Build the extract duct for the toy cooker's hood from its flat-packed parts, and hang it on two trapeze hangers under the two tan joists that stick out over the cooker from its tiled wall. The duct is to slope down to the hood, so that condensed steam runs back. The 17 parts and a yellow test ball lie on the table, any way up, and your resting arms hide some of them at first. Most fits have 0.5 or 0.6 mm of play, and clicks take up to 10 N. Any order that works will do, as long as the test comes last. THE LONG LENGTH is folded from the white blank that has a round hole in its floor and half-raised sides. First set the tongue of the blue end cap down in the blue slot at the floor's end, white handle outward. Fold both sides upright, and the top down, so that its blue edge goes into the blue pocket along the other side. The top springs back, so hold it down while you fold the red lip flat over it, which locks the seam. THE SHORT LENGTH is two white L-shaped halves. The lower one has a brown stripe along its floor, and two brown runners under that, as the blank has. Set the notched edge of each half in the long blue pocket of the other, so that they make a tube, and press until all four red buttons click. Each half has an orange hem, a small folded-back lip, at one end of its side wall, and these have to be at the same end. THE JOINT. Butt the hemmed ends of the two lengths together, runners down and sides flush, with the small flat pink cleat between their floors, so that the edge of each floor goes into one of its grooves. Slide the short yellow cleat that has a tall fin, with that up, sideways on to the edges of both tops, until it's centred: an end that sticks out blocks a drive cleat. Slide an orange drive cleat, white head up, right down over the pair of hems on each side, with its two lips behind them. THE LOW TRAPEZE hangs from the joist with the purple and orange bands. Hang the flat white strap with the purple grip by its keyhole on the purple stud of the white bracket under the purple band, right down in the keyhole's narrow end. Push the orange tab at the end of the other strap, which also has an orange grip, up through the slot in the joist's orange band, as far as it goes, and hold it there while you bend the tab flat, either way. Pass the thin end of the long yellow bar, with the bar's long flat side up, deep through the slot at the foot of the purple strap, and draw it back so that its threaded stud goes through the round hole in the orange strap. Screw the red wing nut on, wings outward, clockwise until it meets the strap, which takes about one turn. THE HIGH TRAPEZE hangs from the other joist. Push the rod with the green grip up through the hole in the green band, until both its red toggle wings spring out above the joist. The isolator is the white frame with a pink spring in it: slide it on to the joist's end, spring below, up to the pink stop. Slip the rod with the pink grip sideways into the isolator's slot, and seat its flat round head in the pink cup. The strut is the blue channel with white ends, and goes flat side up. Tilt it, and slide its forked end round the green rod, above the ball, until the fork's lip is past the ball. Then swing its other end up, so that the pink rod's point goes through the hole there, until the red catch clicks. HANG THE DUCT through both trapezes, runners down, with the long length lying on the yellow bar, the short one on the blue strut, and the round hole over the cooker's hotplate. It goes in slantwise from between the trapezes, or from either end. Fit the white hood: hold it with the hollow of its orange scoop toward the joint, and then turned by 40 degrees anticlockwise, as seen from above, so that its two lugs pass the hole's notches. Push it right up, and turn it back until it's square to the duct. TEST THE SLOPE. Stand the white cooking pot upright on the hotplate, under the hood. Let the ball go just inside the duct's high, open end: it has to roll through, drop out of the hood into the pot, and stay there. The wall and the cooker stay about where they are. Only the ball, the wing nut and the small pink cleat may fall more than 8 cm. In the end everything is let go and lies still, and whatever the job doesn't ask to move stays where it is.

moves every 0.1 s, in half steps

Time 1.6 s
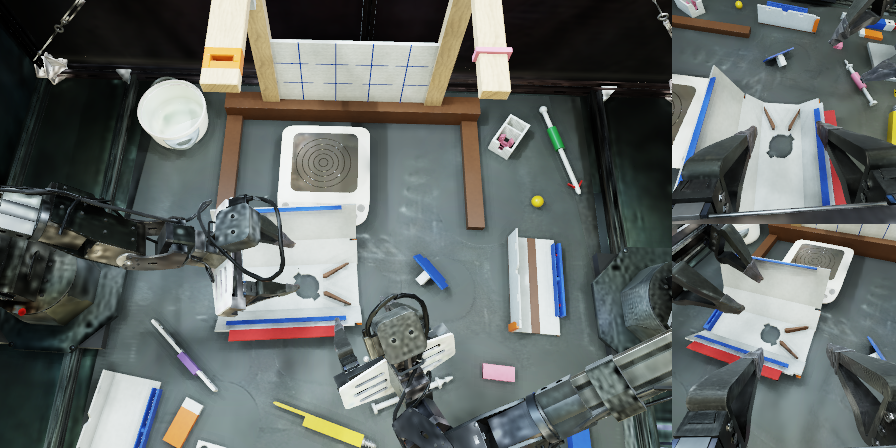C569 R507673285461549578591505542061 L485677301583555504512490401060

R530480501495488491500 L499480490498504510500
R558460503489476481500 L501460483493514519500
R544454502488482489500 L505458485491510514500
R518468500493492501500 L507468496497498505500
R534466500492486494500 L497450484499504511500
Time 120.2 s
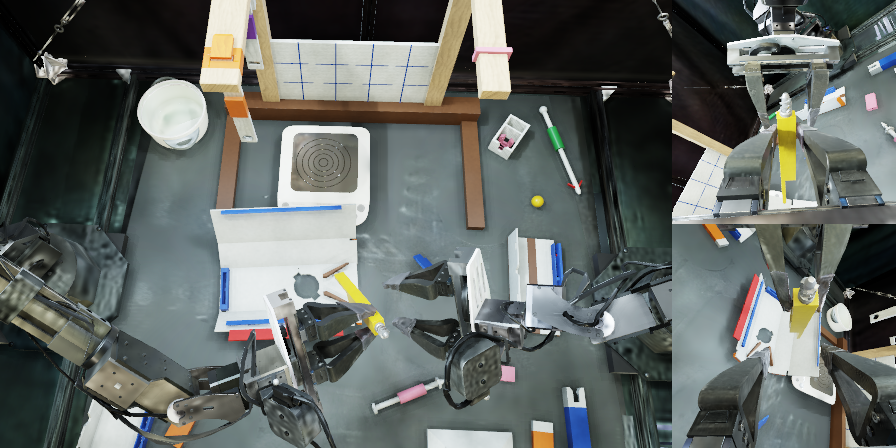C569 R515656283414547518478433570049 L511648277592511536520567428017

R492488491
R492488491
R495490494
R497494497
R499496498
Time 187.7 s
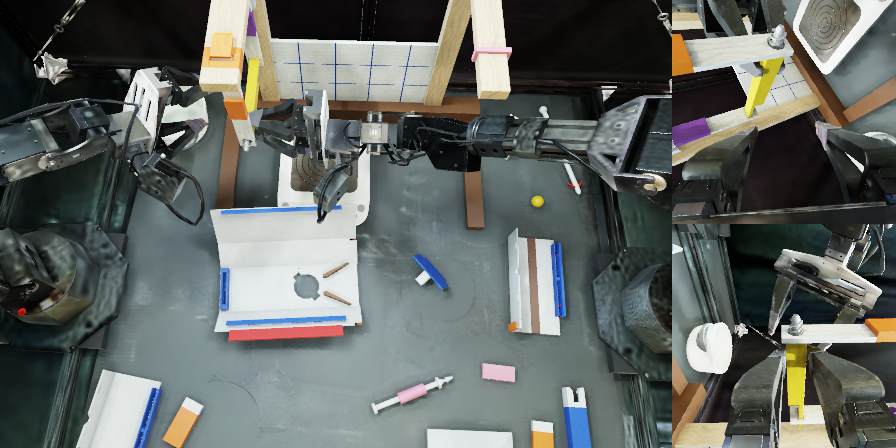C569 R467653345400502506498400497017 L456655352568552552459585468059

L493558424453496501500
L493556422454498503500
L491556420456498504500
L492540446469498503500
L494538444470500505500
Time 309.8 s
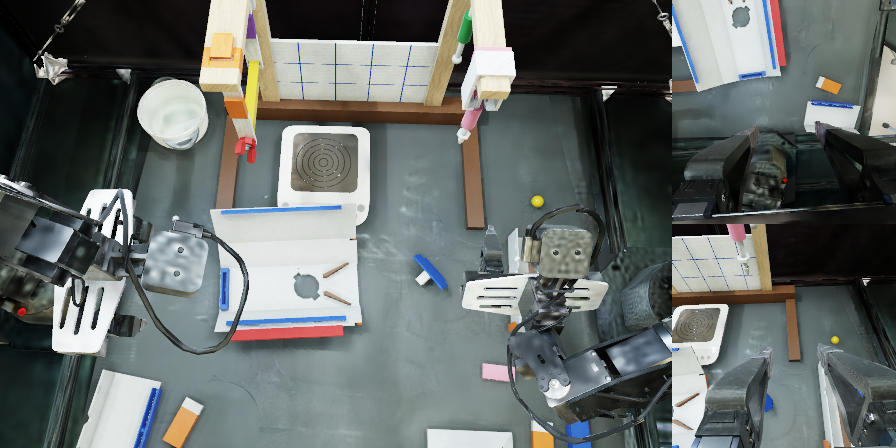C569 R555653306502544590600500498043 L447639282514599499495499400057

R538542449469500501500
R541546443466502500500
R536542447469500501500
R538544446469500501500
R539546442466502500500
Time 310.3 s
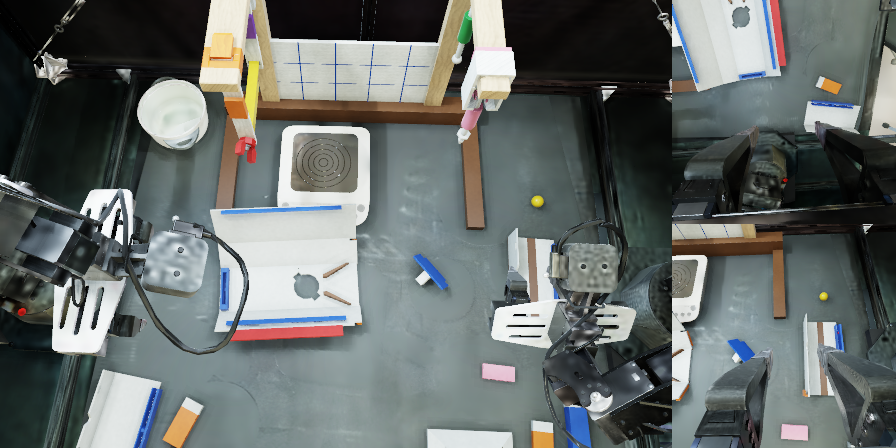C569 R563662294501564577600500498043 L447639282514599499495499400057

R536542447469502501500
R538544446469500501500
R539546442467500499500
R535542446470500499500
R536542444467500499500
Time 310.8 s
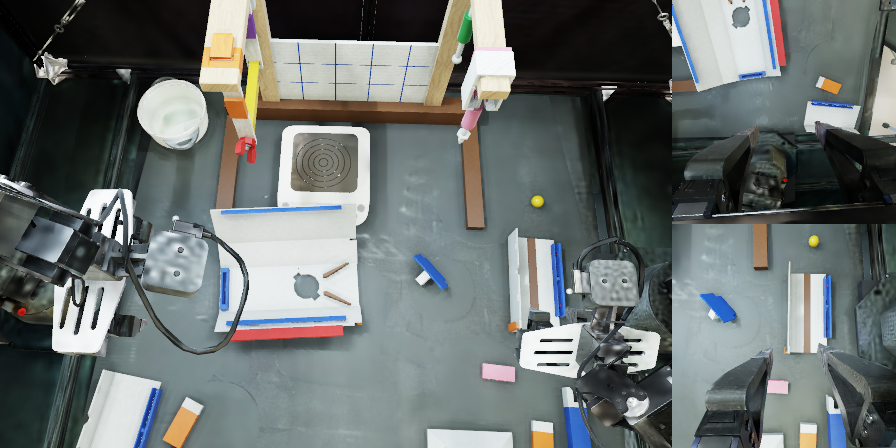C569 R570671282501580560600501498043 L447639282514599499495499400057

R539546442466500498500
R536542444470500499500
R538544443470500499500
R541548440466502500500
R538542446469502498500
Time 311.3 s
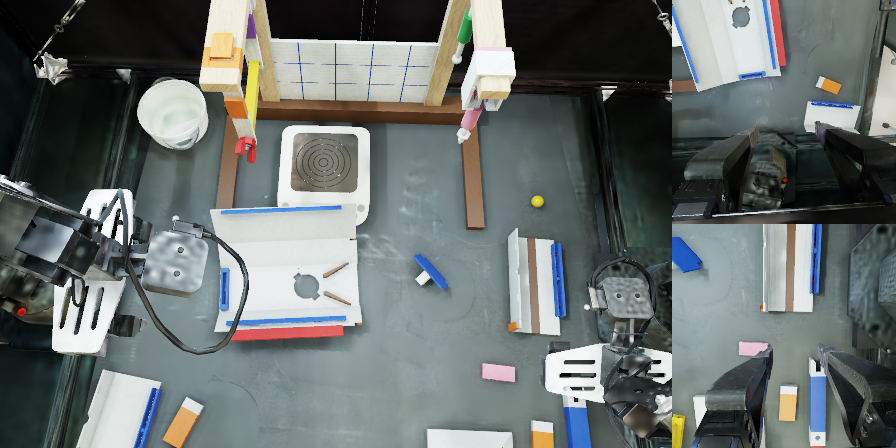C569 R578679272499591541600502498043 L447639282514599499495499400057

R536540444469502498500
R539546442469500498500
R535540449472500498500
R533536453475502498500
R531532457475502498500
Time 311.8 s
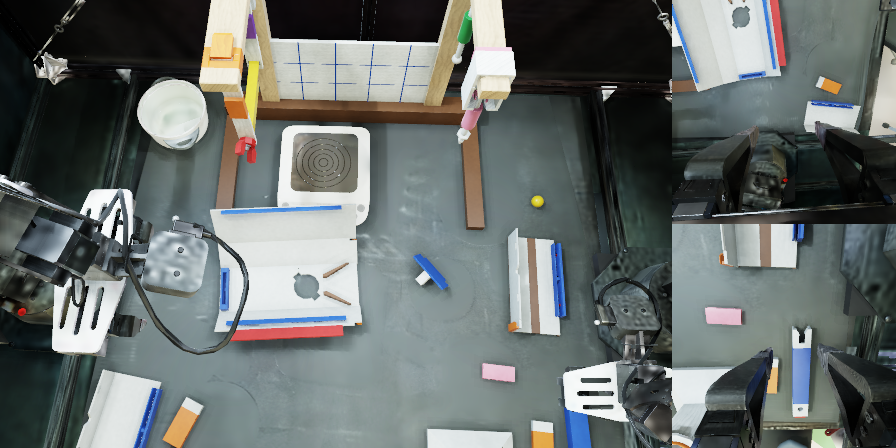C569 R585688260499598519600502498043 L447639282514599499495499400057

R528530459477502498500
R524526466482500497500
R520522472485500498500
R517518477487502498500
R515516481490502498500
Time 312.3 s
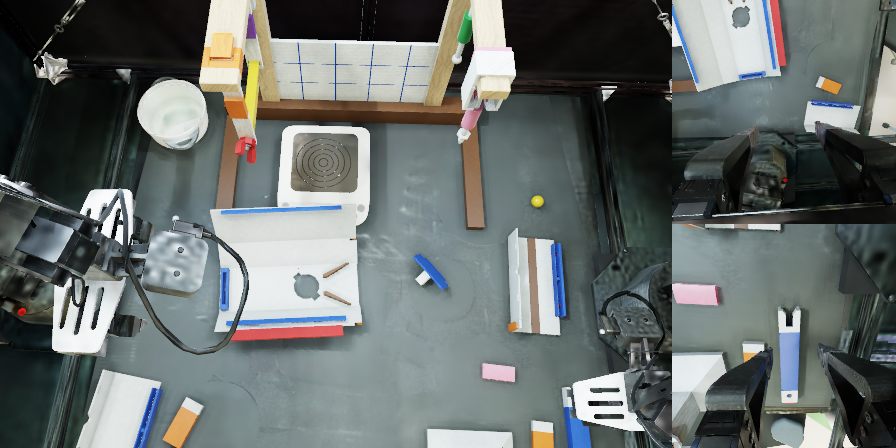C569 R589692254498600507600502498043 L447639282514599499495499400057

R515516484492502497500
R512514484492500497500
R512514484493500498500
R514514485493502498500
R512512489
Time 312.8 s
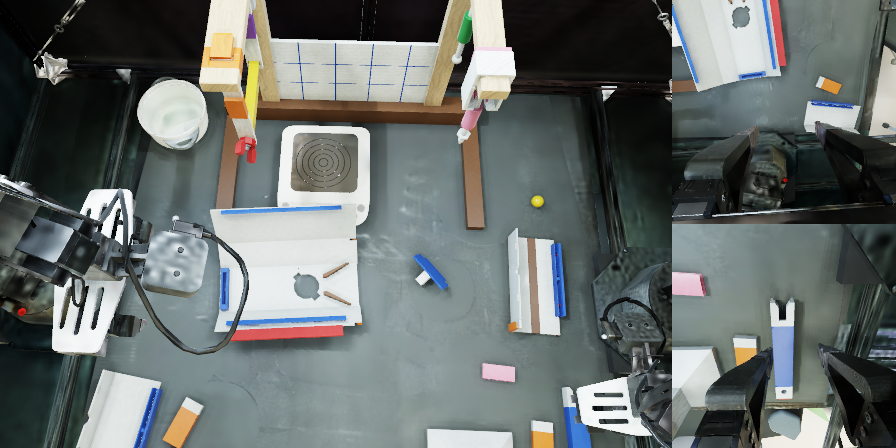C569 R591694251498600501600502498043 L447639282514599499495499400057

R508508493
R505504496
R505504496
R505504496
R505504496
R503504497
R503506500
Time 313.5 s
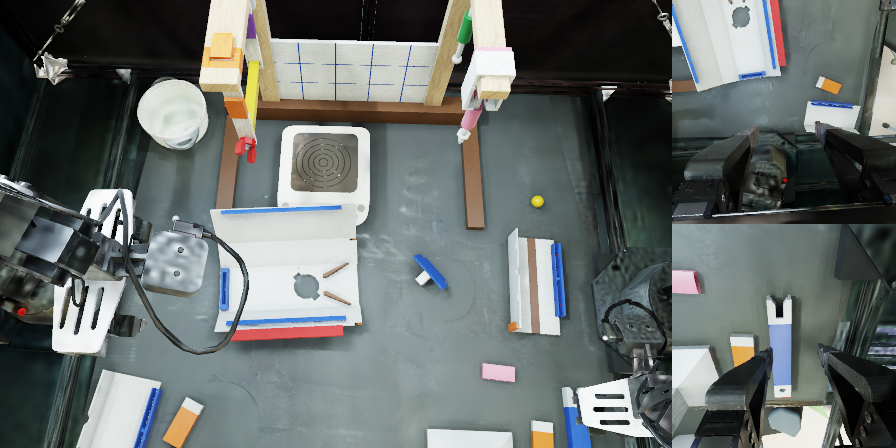C569 R591694250498600500600502498043 L447639282514599499495499400057

hold
hold
hold
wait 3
R493512498
R489524494497498500500
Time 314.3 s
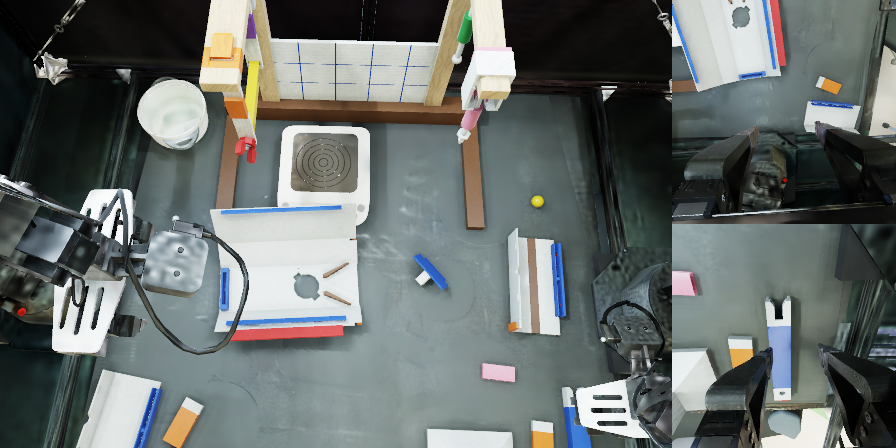C569 R591696250499600500600501498043 L447639282514599499495499400057

R490520495
R487518498
R489522499
R487522498
R492514499
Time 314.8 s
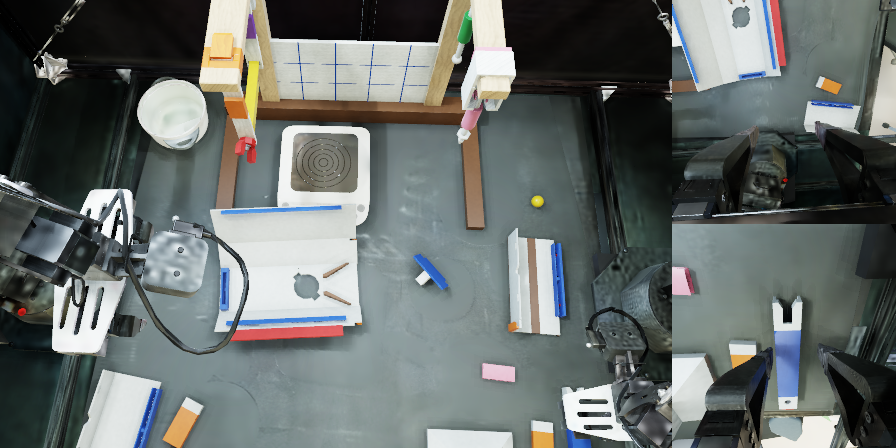C569 R589701249499600499600501498043 L447639282514599499495499400057

R496512501
R497514503
R497514500
R497516503
R496514501
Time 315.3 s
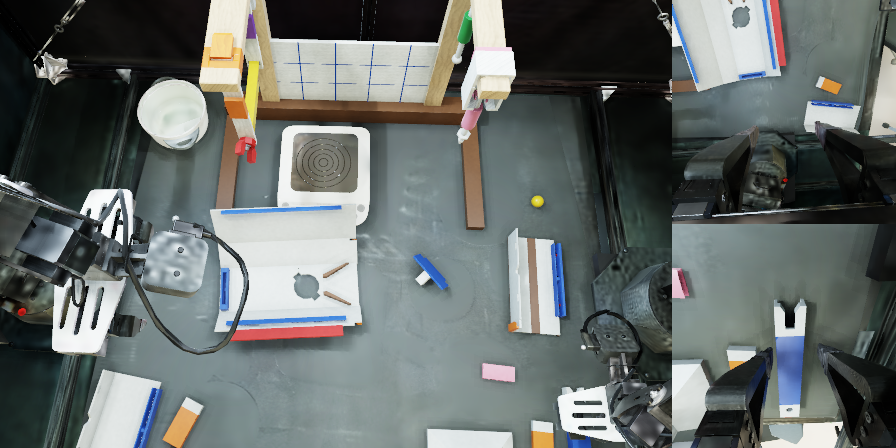C569 R589704249499600499600501498043 L447639282514599499495499400057

R498510501
R500504503
R498502501
R497502503
hold
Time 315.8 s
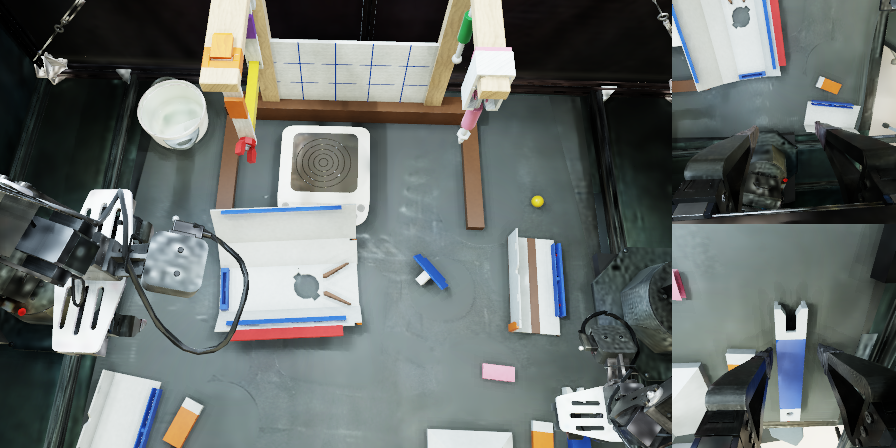C569 R589705249499600499600501498043 L447639282514599499495499400057

hold
hold
hold
hold
R499498498498500501469
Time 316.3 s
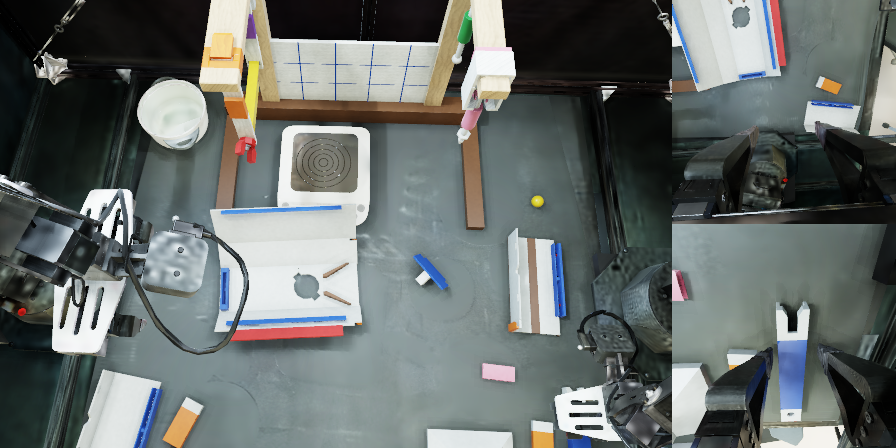C569 R588705249499600499600501498037 L447639282514599499495499400057

R501500502498500501469
R501500502500500500482
R500498500500500500487
R500498500500502500487
R500498500500500500487
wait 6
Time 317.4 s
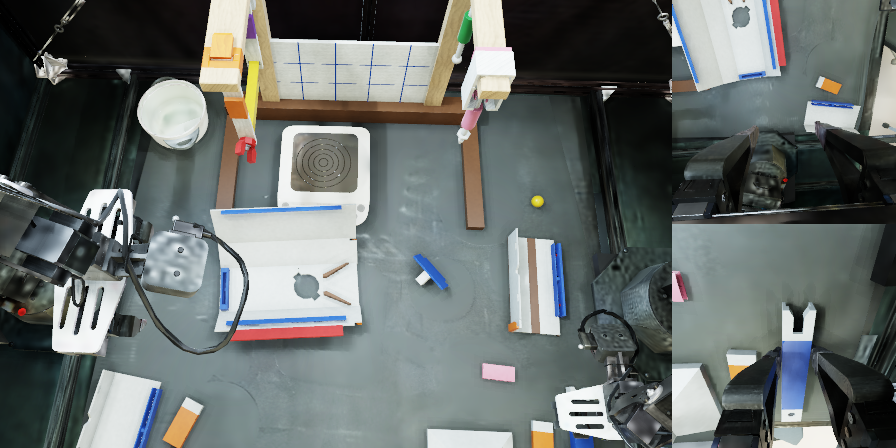C569 R589705249499600499600501498026 L447639282514599499495499400057

R497476500 L513512475487498501500
R494450502 L529524451473496502500
R492456499 L526522459476494503500
R474456510497506505490 L530522458473490502500
R457450521497510508490 L535526449467488502500
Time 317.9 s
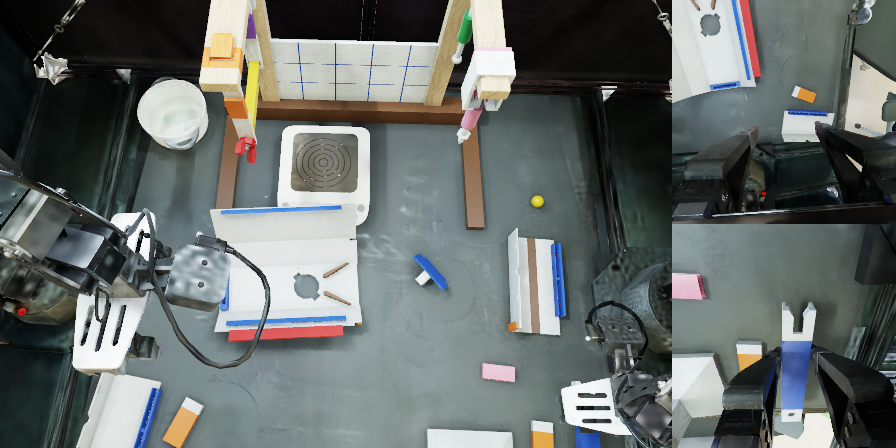C569 R587697251499600499600501496026 L453642273514597482498482402057

R460458519497510508490 L530522461473490500500
R457460524498510510490 L532518467476488500494
R450456528498510510490 L535518464475486498494
R445454532498512510490 L538516464472486498500
R441452536496512511490 L548516464470482497500
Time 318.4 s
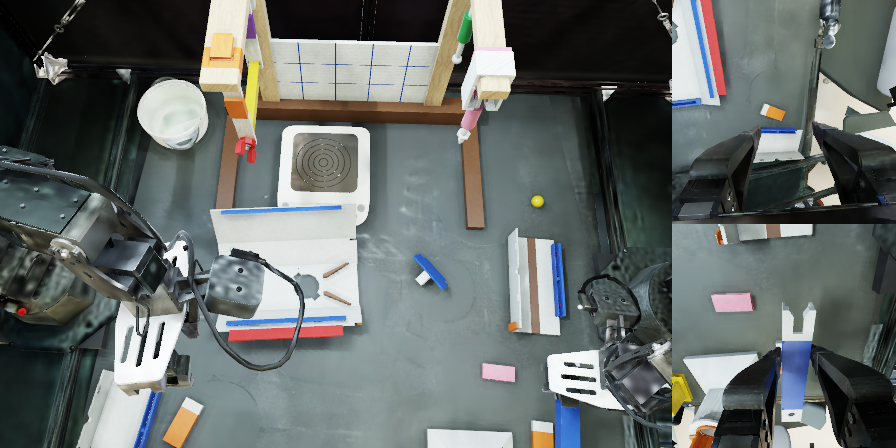C569 R578689258493600498599507487026 L460646265518592465506463407052

R439450537498512513490 L558520463468478496500
R453462525498510510490 L543516473476484497500
R454462524498508510490 L550514478476480494500
R450458528498508510490 L561518479474474491500
R457466521499508508490 L548514485481480493495
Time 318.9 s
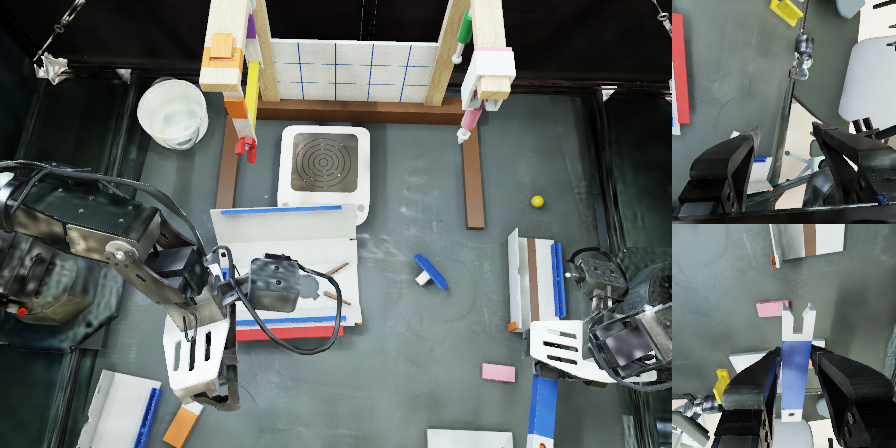C569 R569681266487599498597512479026 L472650258528583451518446418051

R454464524499510508490 L546512492484480490500
R447456530499510511490 L553512494482478489500
R444454536498512513490 L556514494484476488500
R442452537498512513490 L554514498487476488500
R439450537498512513490 L555512500488476484500
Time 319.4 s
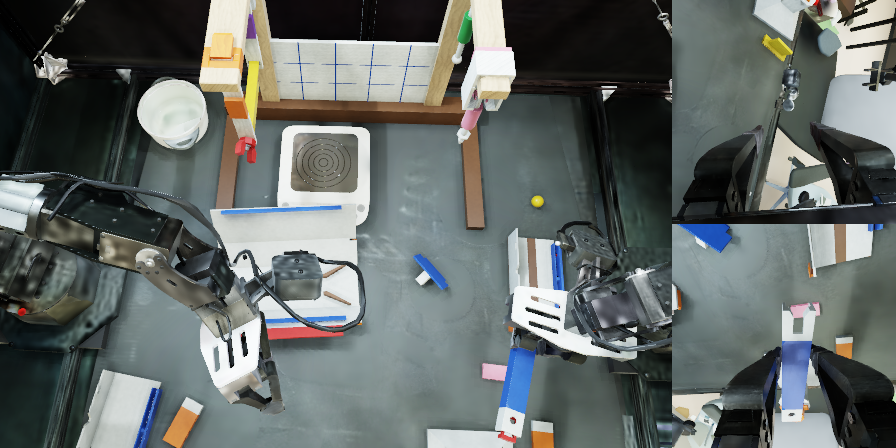C569 R560673273480598498594518470026 L484653257543574449525436428048

R438448538498512513490 L554510498488476484500
R435448541498514513490 L552504499490478482500
R435448541498514513490 L550500499491478481500
R436450540499512511490 L545496500493480480500
R435448541499512511490 L544490502494480478500
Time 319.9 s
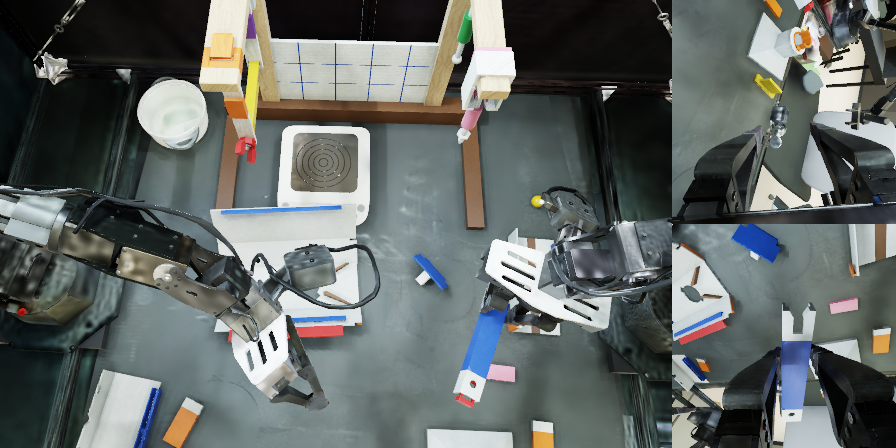C569 R548663282473596499588525460026 L495654258562564454528427438048

R435446541498512513490 L541486501494480478500
R435446541498512513490 L540484503494480478500
R436448542498512513490 L536480505493478480500
R435448544498514513490 L533476508493476480500
R438448541498512513490 L531474508491478481500
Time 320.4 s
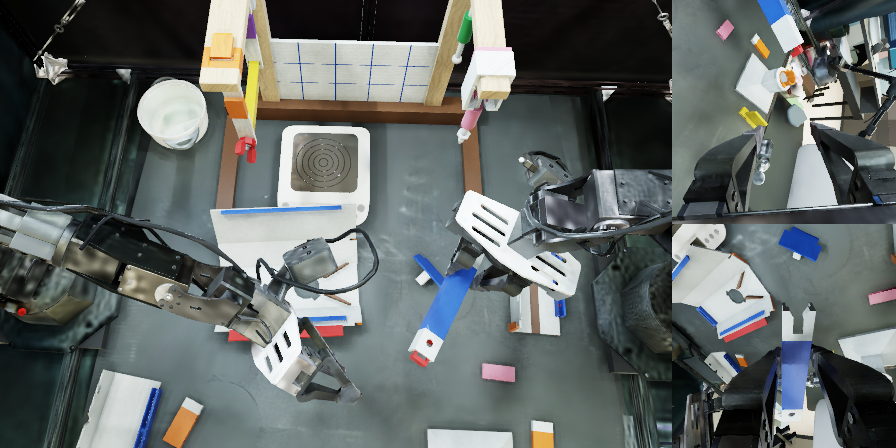C569 R536653291466594500582530450026 L504651259578551463527420447048

R457464527501508510490 L529472515491474481500
R475480511501502507490 L531468523489468481500
R486488502 L528466523489470478500
R487490501 L516476518495474488500
R487490501 L513476524492470491500
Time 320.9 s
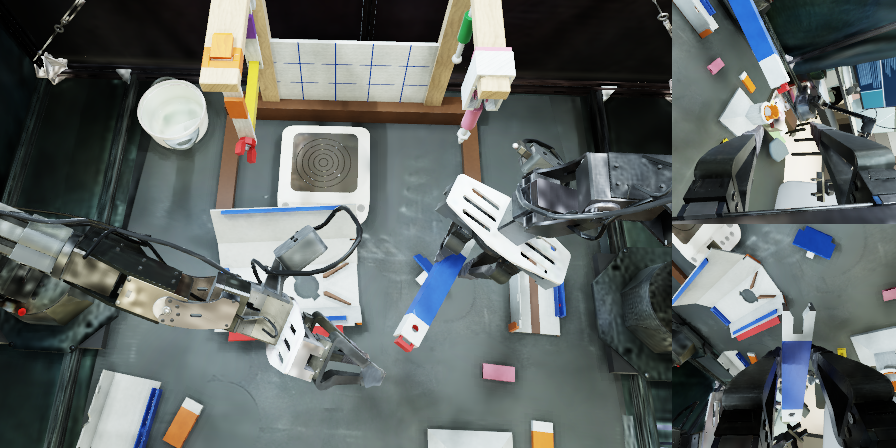C569 R533651293464593501580531449026 L510645263589538475525413457048

R487490501 L512478535485462495500
R489492499 L510474542479458494500
R494494500 L507476547482458494500
L504476550483458496500
L498482549483460499500
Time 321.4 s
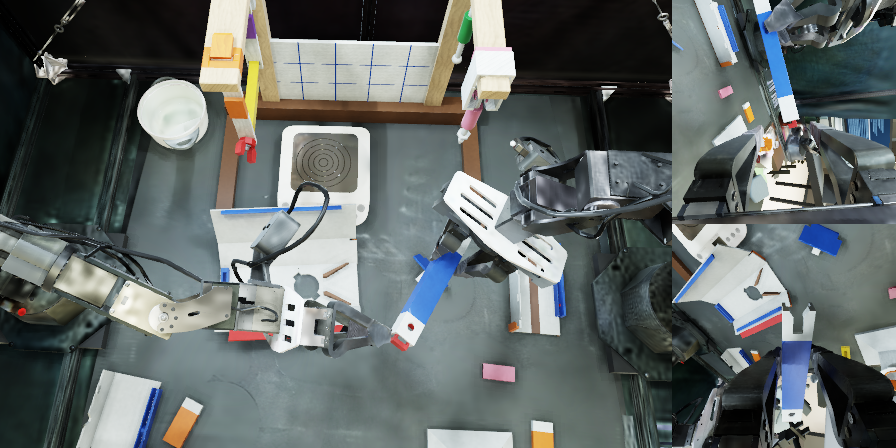C569 R531650294462593501579533449026 L511643273594535502534408480048

L494490548484460500500
L493498543484460503500
L496500538484462506500
L500496521490476504500
L511492509496490501500
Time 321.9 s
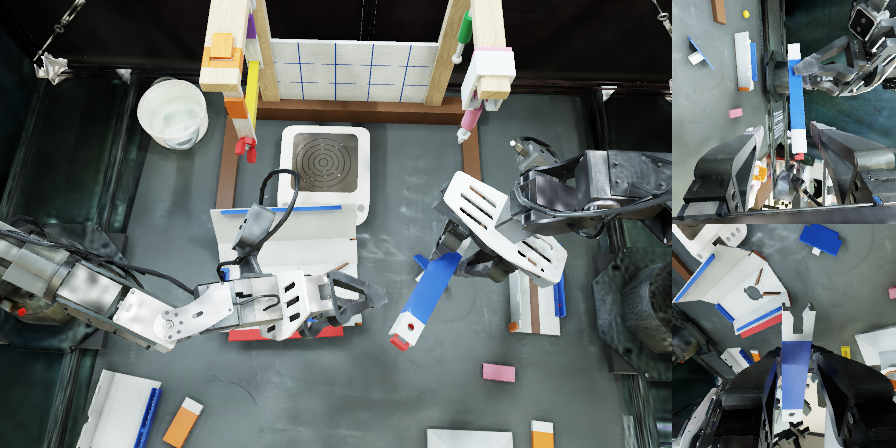C569 R531650294462593501579533449026 L510645282589540522541409500048

L520490499
L523488499
L523486502
L521486506
L521486506
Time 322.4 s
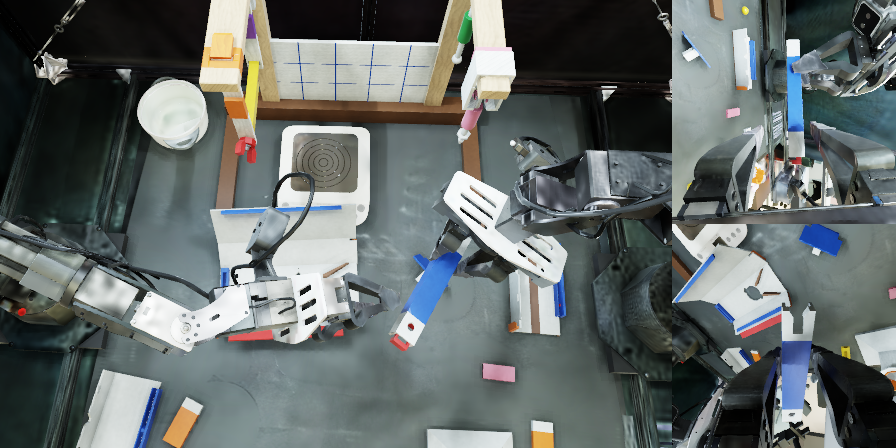C569 R531650294462593501579533449026 L514645281589540522541409501048

L521486503
L520486504
L512484505
L507484508
L504484505
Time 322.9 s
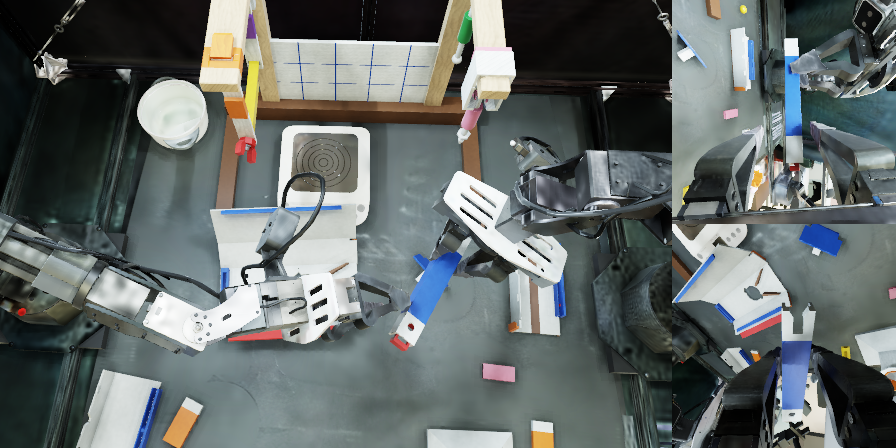C569 R531650294462593501579533449026 L516645281589540522541409501048

L503486503
L504484505
L503486503
L503486503
L501490502
L501490502
L498492501
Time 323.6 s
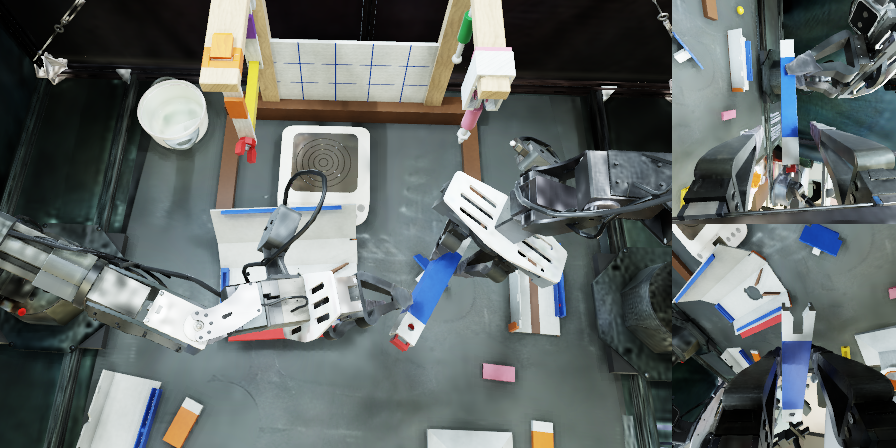C569 R531650294462593501579533449026 L517644281589540522541409500048

L498494501
L498496501
hold
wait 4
L511504504503502500500
L522508507504504499500
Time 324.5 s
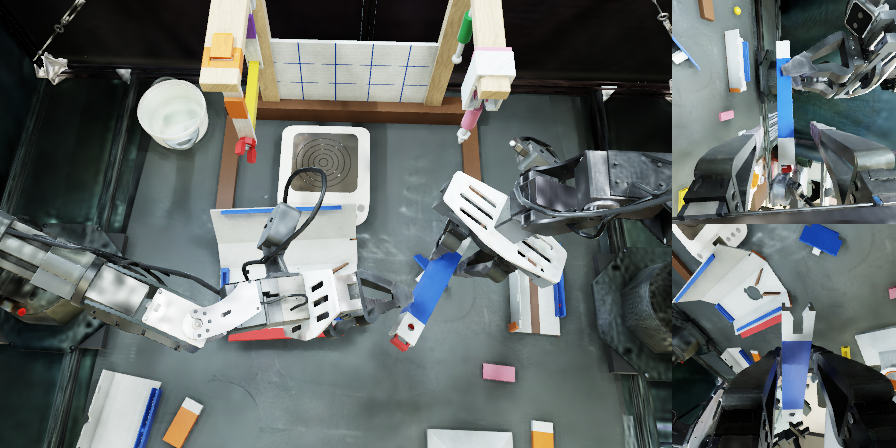C569 R531650294462593501579533449026 L518643282590538522540408499048

L530514511504504499500
L533520508503504500500
L523516502
L521516500
L523516502500502500500
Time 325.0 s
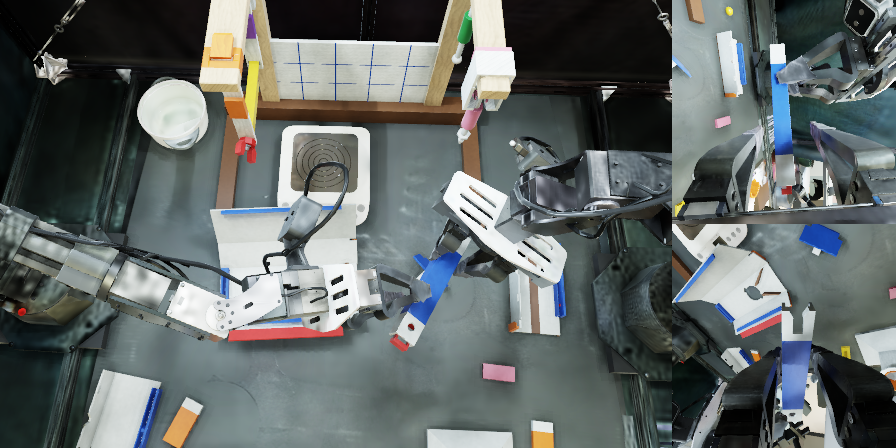C569 R531650294462593501579533449026 L523644284591537521539408496048

L523518502
L516514500
L513514499
L516516500
L518518503
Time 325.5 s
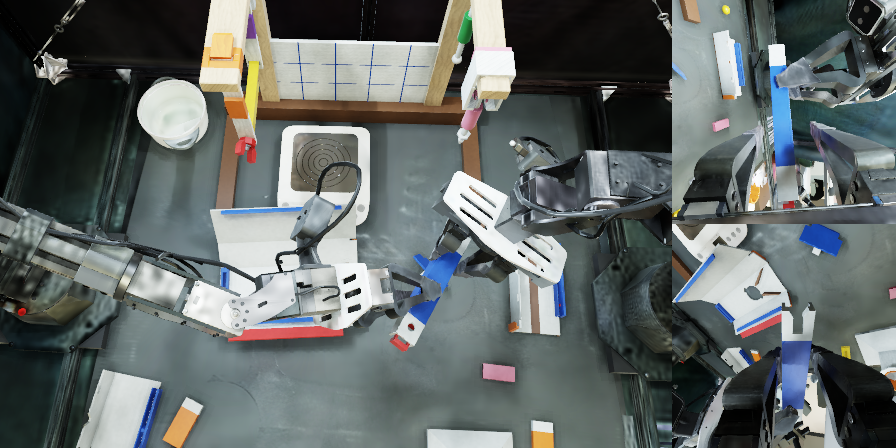C569 R531650294462593501579533449026 L526646284591537520538408495048

L520516501
L513512499
L507508496
L503510497
L503512497
